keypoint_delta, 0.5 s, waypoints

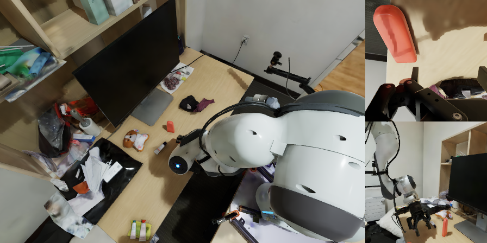R 58 848 355, 21 77 60, -95 3 31, 79. Camera 921, 0 88 47, 100 0 0

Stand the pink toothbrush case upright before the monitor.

R572505484481534447492532452
